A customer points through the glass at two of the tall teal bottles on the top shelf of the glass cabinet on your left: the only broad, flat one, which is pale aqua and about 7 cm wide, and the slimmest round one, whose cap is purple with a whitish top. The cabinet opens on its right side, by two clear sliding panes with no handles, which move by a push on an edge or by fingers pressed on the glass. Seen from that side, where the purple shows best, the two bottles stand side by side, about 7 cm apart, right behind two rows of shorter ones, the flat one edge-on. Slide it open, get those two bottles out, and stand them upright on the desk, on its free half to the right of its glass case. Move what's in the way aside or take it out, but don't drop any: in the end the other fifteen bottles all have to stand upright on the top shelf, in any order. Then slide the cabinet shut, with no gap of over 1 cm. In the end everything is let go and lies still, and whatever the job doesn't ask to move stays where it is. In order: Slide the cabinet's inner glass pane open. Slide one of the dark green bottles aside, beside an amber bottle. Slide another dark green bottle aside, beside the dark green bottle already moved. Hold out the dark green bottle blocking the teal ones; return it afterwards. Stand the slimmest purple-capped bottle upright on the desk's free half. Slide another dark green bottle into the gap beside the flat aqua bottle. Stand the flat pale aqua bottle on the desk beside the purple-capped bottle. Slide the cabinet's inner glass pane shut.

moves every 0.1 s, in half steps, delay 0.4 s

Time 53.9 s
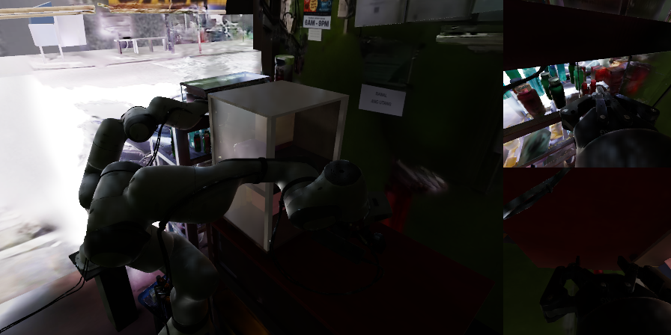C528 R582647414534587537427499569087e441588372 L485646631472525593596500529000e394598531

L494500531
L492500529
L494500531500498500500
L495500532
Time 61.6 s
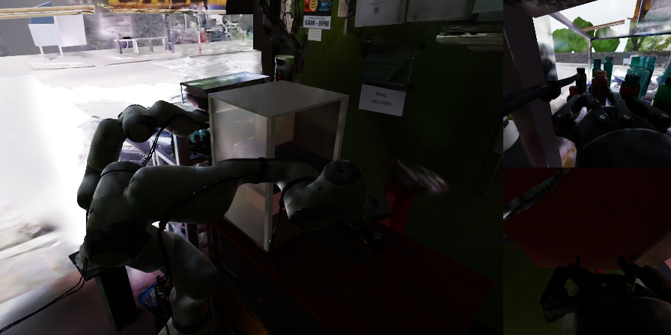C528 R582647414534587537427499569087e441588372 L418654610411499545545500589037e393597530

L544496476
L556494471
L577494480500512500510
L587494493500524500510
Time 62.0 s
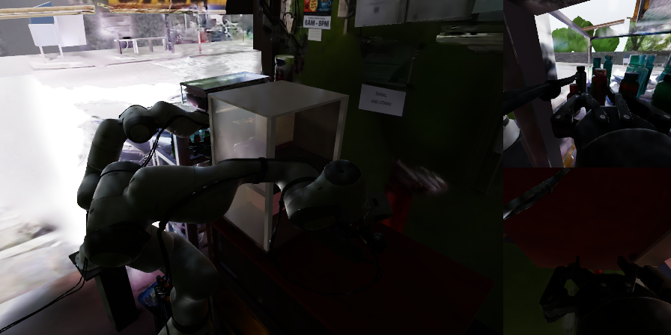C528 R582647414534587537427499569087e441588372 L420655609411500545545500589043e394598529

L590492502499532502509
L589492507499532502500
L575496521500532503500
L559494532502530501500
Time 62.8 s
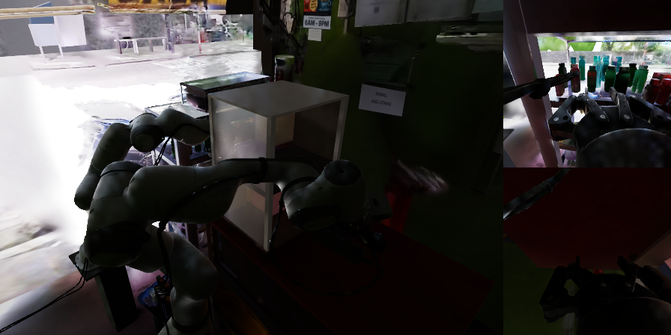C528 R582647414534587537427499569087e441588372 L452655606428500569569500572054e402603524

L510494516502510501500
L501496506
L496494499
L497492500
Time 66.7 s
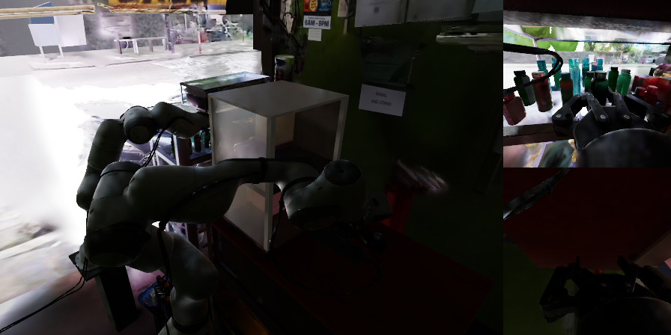C528 R582647414534587537427499569087e441588372 L450653625439500579579500561037e396598528

L443502437498460499490
L443502443501462498490
L443506447501464498490
L457508464500474500490
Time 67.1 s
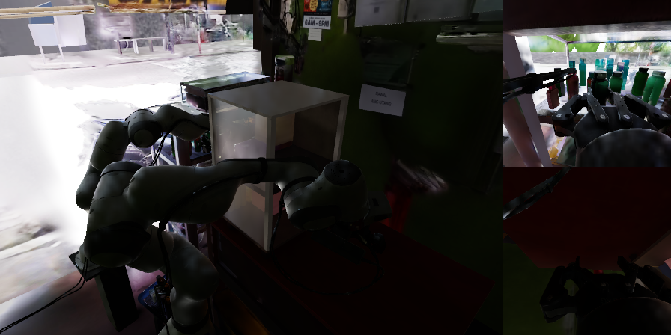C528 R582647414534587537427499569087e441588372 L439653614421499561561501579037e399601528

L469508478500484500490
L487508490500492500490
L494510495
L500506500
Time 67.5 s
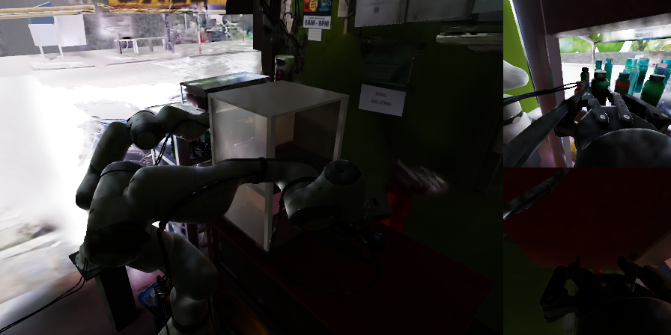C528 R582647414534587537427499569087e441588372 L426653602407500536536500593037e400603528

L501504498
hold
hold
hold
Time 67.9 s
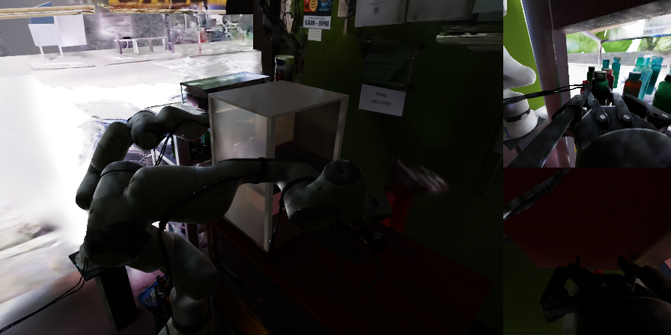C528 R582647414534587537427499569087e441588372 L425654601406499533533500594037e401603529

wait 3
L500504500498500499514
L500502500498500499506
L514504496498500499506
L527500491
L551496481
L561494477
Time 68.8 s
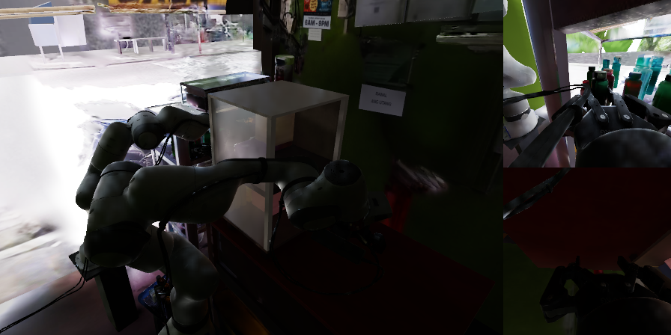C528 R582647414534587537427499569087e441588372 L425654600406500533533500594039e401604529

L562494496502512501511
L555494518502524501511
L548492536499536502509
L549490541499540502500
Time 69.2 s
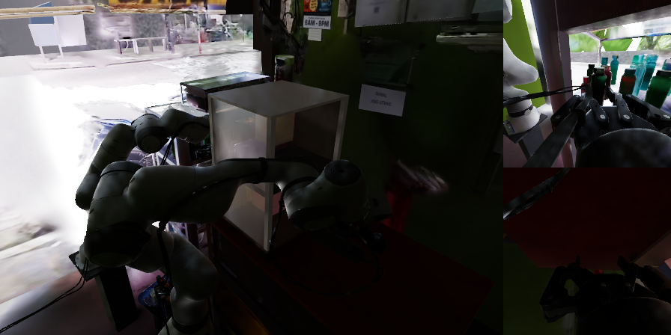C528 R582647414534587537427499569087e441588372 L432655598406500534534500594042e404607528

L536492554502540501500
L522494563502536501500
L509496579499538502500
L506494586499540502500
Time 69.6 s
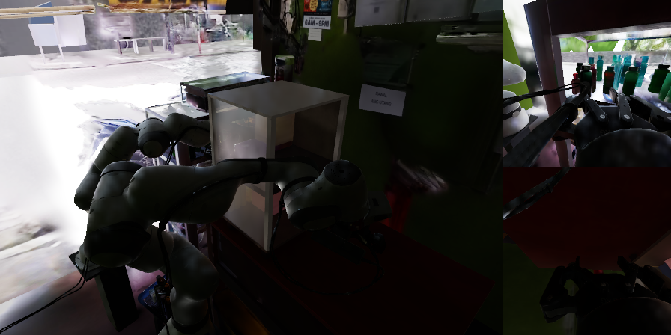C528 R582647414534587537427499569087e441588372 L444655601414501550550500586054e407609526

L502492568502532501500
L500494548502522501500
L504496521502510501500
L501496506
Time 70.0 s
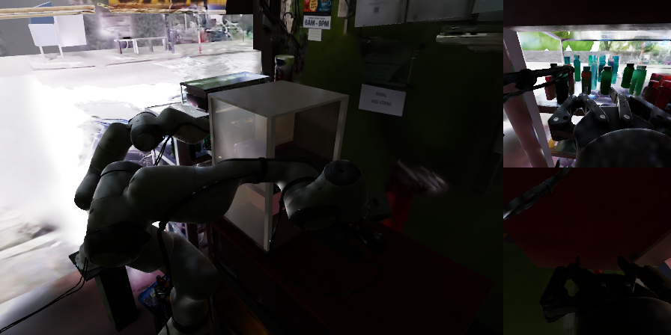C528 R582647414534587537427499569087e441588372 L450655615431501572572500569054e401602526

L499494502
L500494500
L500494500
L500496500
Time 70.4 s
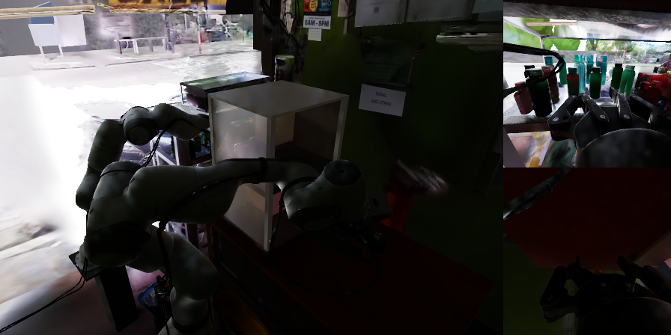C528 R582647414534587537427499569087e441588372 L450655623440501580580500560054e395598527

L499496502
L499496502
L499496502
L500496500
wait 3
L490498513
L480498525
L464500545
L457500558
L464500548
L475500534
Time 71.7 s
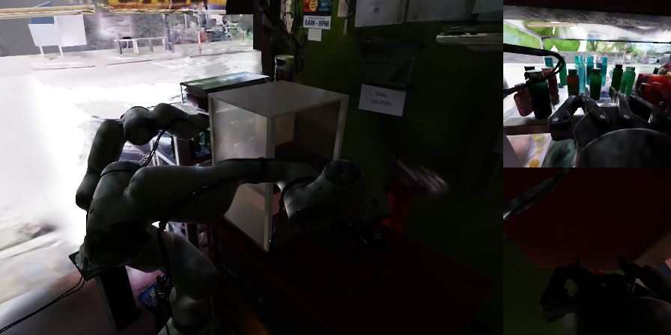C528 R582647414534587537427499569087e441588372 L449654624440500580580500560054e395597527

L493500512500502500460
L498500503500502500460
L500500500500502500460
L500500500500500500460
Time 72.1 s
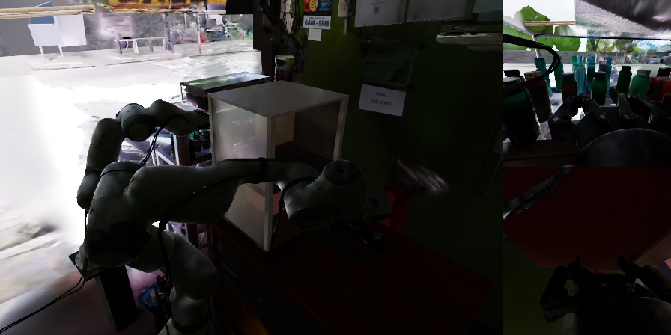C528 R582647414534587537427499569087e441588372 L441654634440500580580500560054e391595530

L500494500500500500463
L500488500500500500463
L500490500500500500463
L500494500
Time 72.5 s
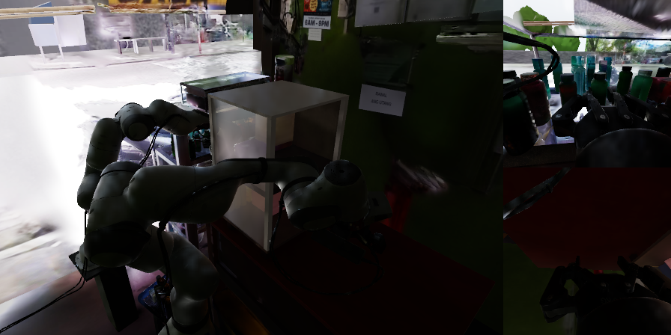C528 R582647414534587537427499569087e441588372 L441654635441500581581500559037e391595530

hold
hold
hold
hold
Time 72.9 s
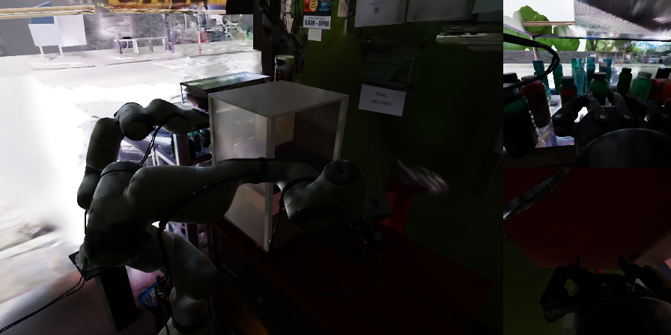C528 R582647414534587537427499569087e441588372 L441653635441500581581500559037e390594529

R488490493503500500500 L510500487500502500490
R476482489506500499500 L518500474500506500490
R446462475513500500500 L535500443500510500490
R430450470518500499500 L541498425500514500490
R406434464524498501500 L550492412500516500490
R396428464527496501500 L552486409500516500490
R390424469530494504500 L554482405500520500490
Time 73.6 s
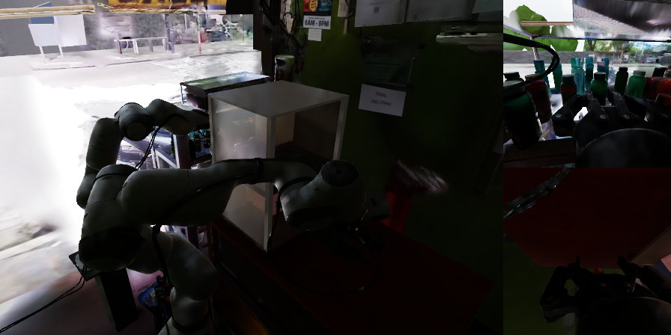C528 R579644412534585539428497569087e437591370 L444653631443500582582501557037e390594528

R390424472530494504500 L554480403499524502490
R390424482529492508500 L545462401498534503490
R387422487528490510500 L536444403498540503490
R384424498528488512500 L517420414499542502490
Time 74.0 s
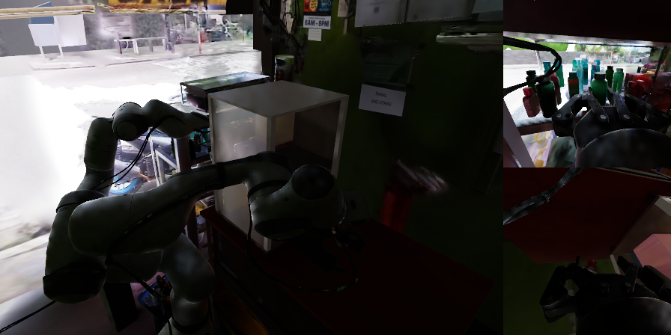C528 R560630405533577555427484566087e421603363 L455651613454500589589501546037e388591522

R384424502530488514500 L501408424500540500490
R384428515528486517500 L486398443500536500490
R385428523525486520500 L476392453498532499490
R386432537523486523500 L463388466501528498490
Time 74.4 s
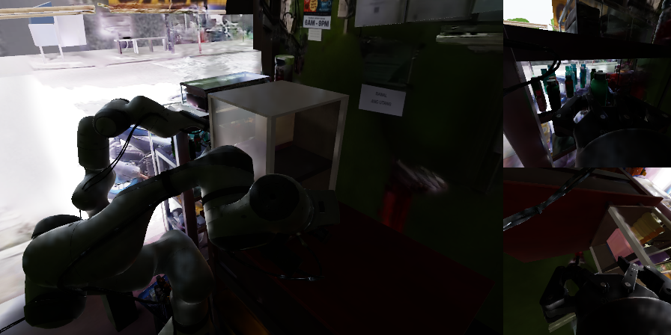C528 R537615401526565572425467557087e409616360 L466642592478500597597502522037e376585515

R387434543520486523500 L458390472501524498490
R388440557516486525500 L446394485502520497490
R394442566512486527500 L439396493501518498490
R400450579508486529500 L426408510501516498490
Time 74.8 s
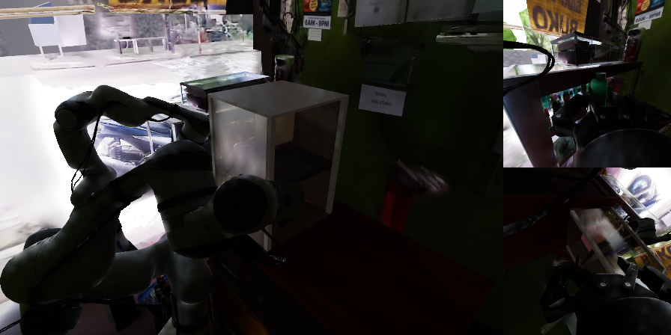C528 R510598406508550586426445539087e403624360 L462617579505500600600501495037e346579512

R401454583505488529500 L416418523501514498490
R404458590502488530500 L408442542501510498490
R406460594499490530500 L402462553500510500490
R410466597496490530500 L401490564500508503490
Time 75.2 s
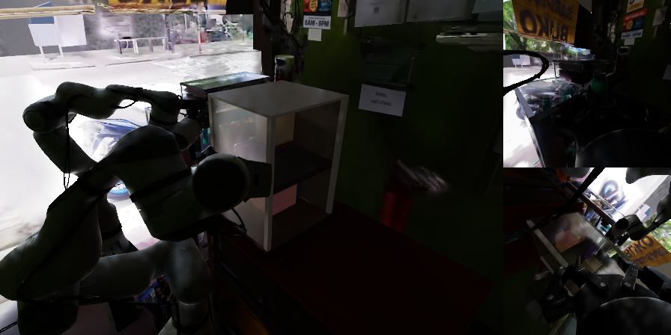C528 R490587417492542590434430527087e399626362 L451597577516499599599499484037e322582512

R411470600496490530500 L399500570500506503490e405574481
R414476603494492533500 L403514574e420572475
R416480607491494534500 L408520575499504502490
R419482609488496534500 L419526566
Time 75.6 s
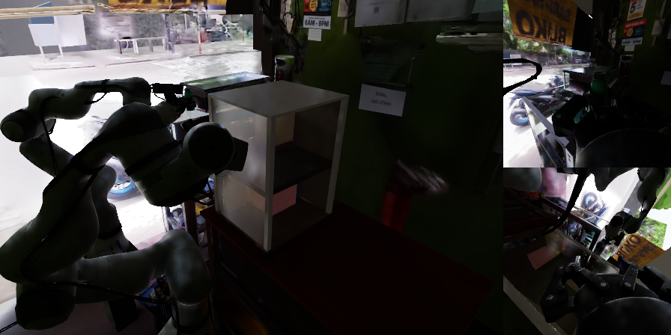C528 R470579436475539589449417522087e396626367 L432586586523498597597498477037e298592513

R419486609490496535500 L428522558
R420494610489498540500 L452516541
R420502610485498544500 L468512528500502503490e490516477
R420514608483502548500 L487504510e499504482
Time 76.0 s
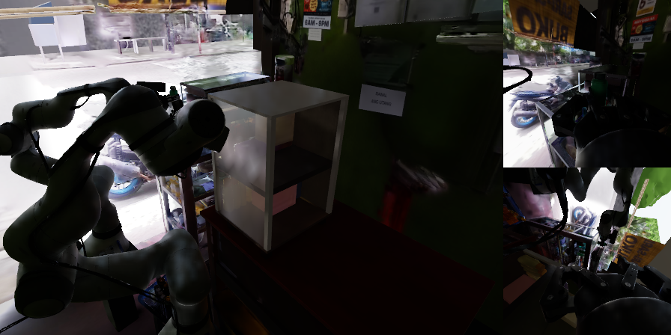C528 R452575457461537585470408526087e393626372 L411589602524500597597499476037e283606509

R424520603482504552500e482522519 L494498501
R431532591483506553500 L501498496
R437540583482508555500 L502498497
R446552575481510556500
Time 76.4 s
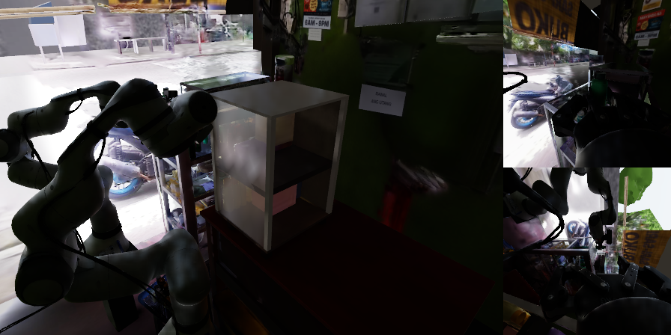C528 R436575480449532580498407536087e390626377 L402592610525500597597500475037e277614508

R448558569481510556500e501544460
R461572566484514556500e512544440
R465580564485514557500
R479596565486520553500
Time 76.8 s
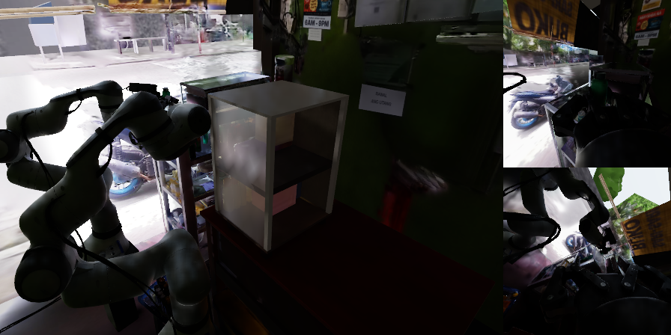C528 R423582498442523579535420549087e387632379 L402592610526500597597501474037e277614506

R493606573484524549500e526510451
R509610579486530537460e531476461
R511608573489528527460
R531602573489530514460
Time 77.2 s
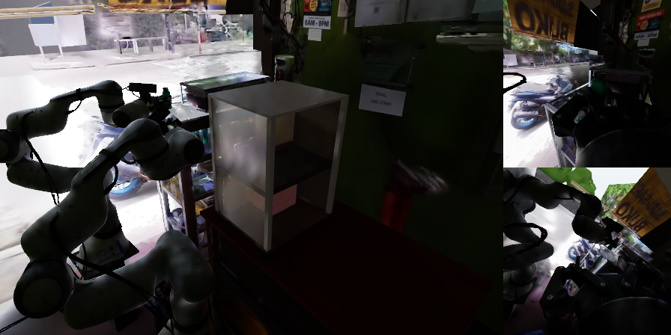C528 R415598512444510582568450553087e389640370 L402592610526500597597500474037e277614506

R544602586488534506462e477464558
R551596594487534500472e472452580
R544588589488530498482
R555582585488528496492
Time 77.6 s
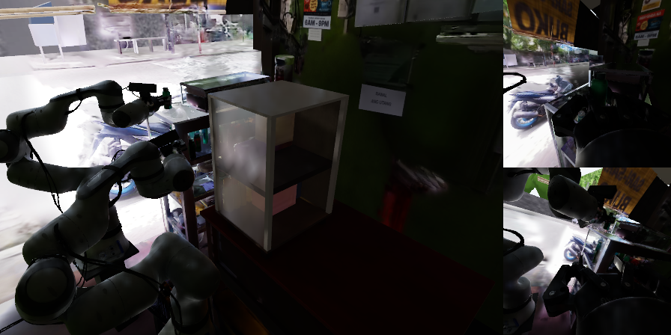C528 R418621527460507591588474540070e392638365 L402592610526500597597500474037e277614506

R564586594486528492500
R563574601487522494500
R565564602487516497500e492470636 Le505494491
R566550606490506500500e508462644 Le505494491
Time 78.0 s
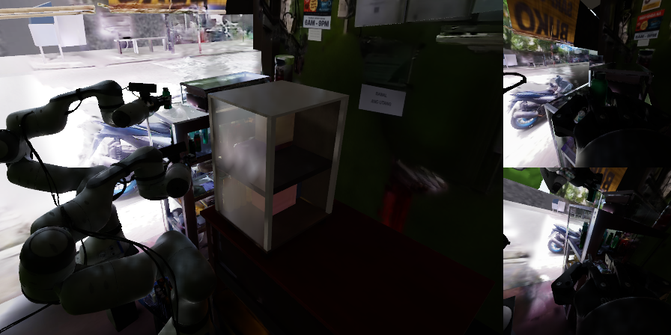C528 R430641544483516597595477521037e387632380 L402592610526500597597500474037e277614506

R567540612492498501500
R565516621499484507500
R564506622503474512500
R552480621510462523500e599434655
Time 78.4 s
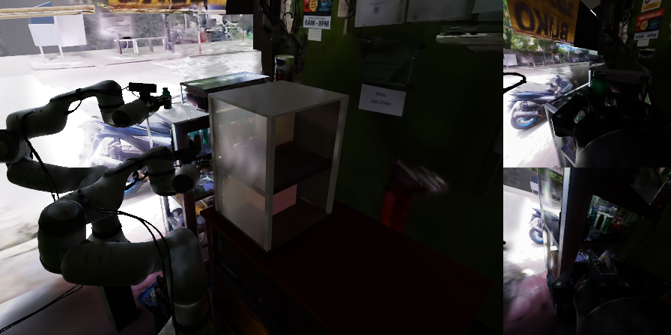C528 R444657563498526596596474509037e382632407 L402592610526500597597500474037e277614506

R543468616515456530500e633424648
R522460604522454533500
R510470597524458534500
R477496594517470524500
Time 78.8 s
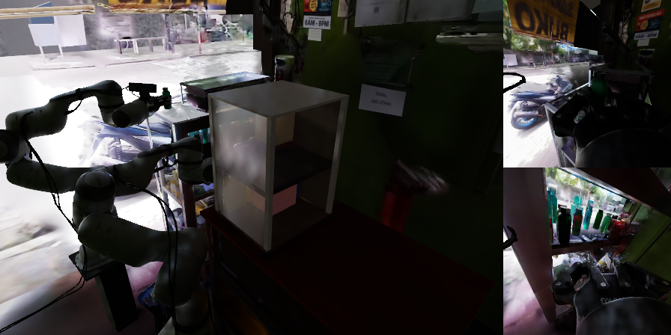C528 R457661586483526595596482522037e391625438 L402592610526500597597500474037e277614505

R460498596510482513500e572514560
R443500601503488505500e558518546
R445498605503488502500
R458504602500488500500
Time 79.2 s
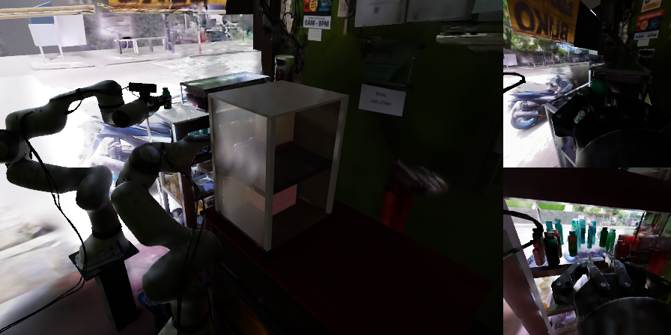C528 R462654609449503586586499551037e417618464 L402592610526500597597500474037e277614505

R459508597500488500500
R466496572500492500500e555534536
R477492551500494500500e553514524
R494492521
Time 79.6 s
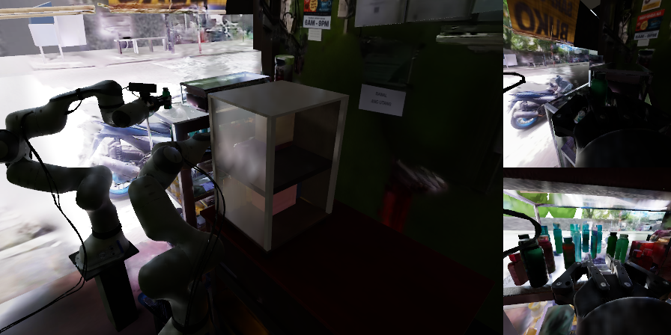C528 R452655626443500582582500557037e427623474 L402592610526500597597500474037e277613505

R495494506
R496502499
R496498499
R500496500
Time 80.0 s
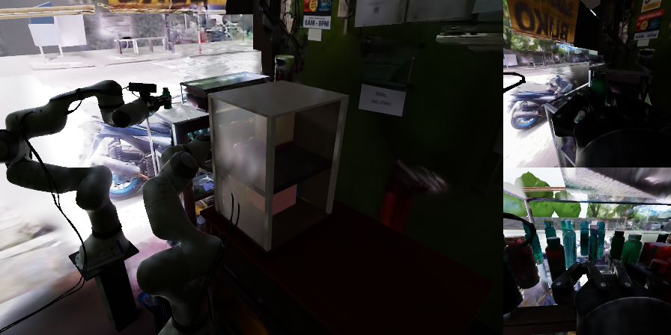C528 R446655639438501579579500562037e436631481 L402592610526500597597500474037e277613505

R497496500
R497496500
R497496500
R497496500
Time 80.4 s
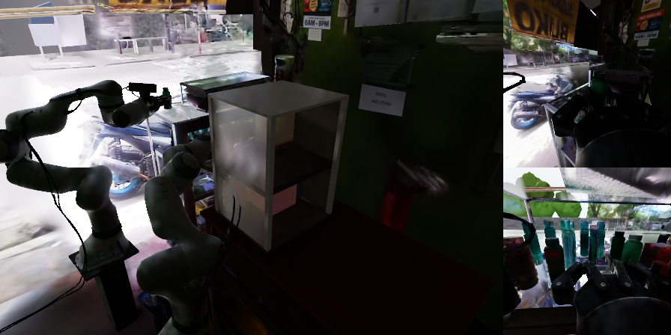C528 R446655639438501578578500562037e437631482 L402592610526500597597500474037e277613505

R497496500
R497496500
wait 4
R492500507
R483498512502502501500
R472498526
R466500534
R468498541e532526518
R472500542e542532521
R481498534
